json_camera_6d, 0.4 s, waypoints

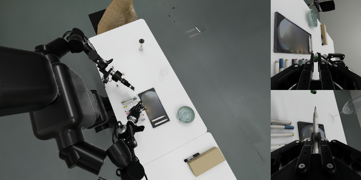R 35 94 899, 34 -57 75, 76 -31 -58, 11. L -20 -14 895, 79 60 12, 7 10 -99, 11. Camera 1012, 0 -27 -96
{"right": {"position": [0.035, 0.094, 0.899], "rotation": [-0.559, -0.764, -0.321, 0.755, -0.310, -0.577], "gripper": 0.011}, "left": {"position": [-0.020, -0.014, 0.895], "rotation": [0.606, -0.795, -0.036, 0.070, 0.099, -0.993], "gripper": 0.011}}

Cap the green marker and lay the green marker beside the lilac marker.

{"right": {"position": [0.028, 0.087, 0.899], "rotation": [-0.557, -0.764, -0.326, 0.758, -0.307, -0.575], "gripper": 0.005}, "left": {"position": [-0.014, -0.008, 0.895], "rotation": [0.602, -0.797, -0.042, 0.065, 0.101, -0.993], "gripper": 0.000}}
